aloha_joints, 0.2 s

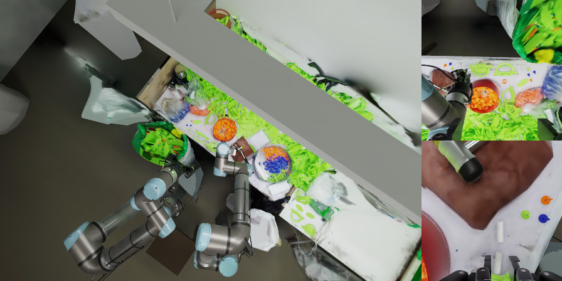R joints 117 -54 88 -124 -90 -86, 540 170 34, -1 -1 -100, -92 -39 1, 24. L joints 72 -126 111 -103 -83 -15, 376 302 433, 48 -2 -88, 2 100 -1, 88. Camera 454 199 1499, 7 5 -100, 57 -82 0
[1.255, -2.202, 1.946, -1.800, -1.444, -0.263, 1.00, 2.035, -0.943, 1.540, -2.165, -1.575, -1.497, 0.28]

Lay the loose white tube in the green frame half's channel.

[1.255, -2.202, 1.946, -1.800, -1.444, -0.263, 1.00, 2.035, -0.918, 1.553, -2.202, -1.575, -1.464, 0.28]
